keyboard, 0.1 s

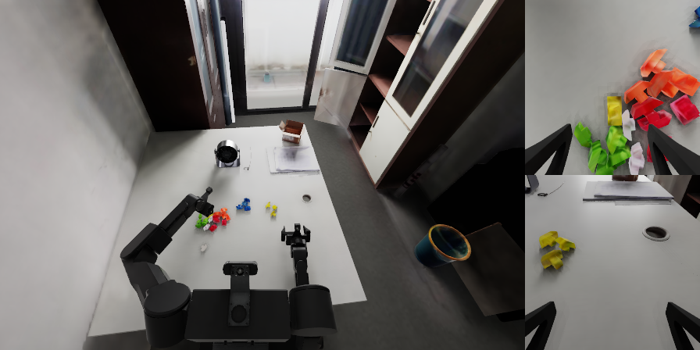R 178 1097 537, -1 36 93, 100 -2 2, 99. L -297 1080 637, 17 94 30, 87 0 -50, 69. Camera 1158, 1 77 63, 100 -1 0

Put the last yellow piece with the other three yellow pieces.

L> a1 f1 s3 q1 x42
